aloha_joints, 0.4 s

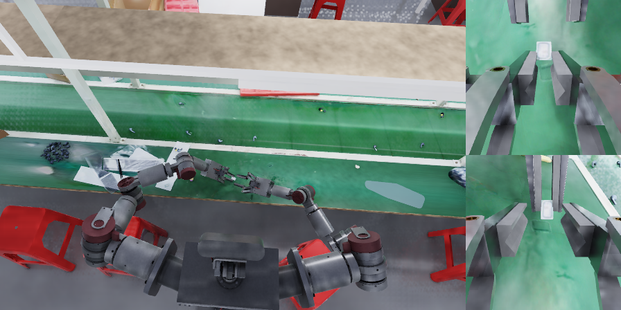R joints 125 -77 -111 -74 61 50 -63, 451 -5 67, 39 78 -49, 91 -25 33, 34. L joints 28 78 -25 -69 -68 55 48, 471 36 51, 14 -59 -80, -90 26 -35, 13. Camera -141 -7 1375, 49 3 -87, 7 -100 1
[0.490, 1.358, -0.435, -1.213, -1.180, 0.966, 0.846, 0.16, 2.182, -1.350, -1.933, -1.284, 1.070, 0.871, -1.099, 0.41]

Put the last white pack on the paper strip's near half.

[0.513, 1.162, -0.524, -1.283, -1.323, 1.085, 0.955, 0.10, 2.082, -1.210, -1.847, -1.549, 1.098, 0.995, -0.992, 0.43]
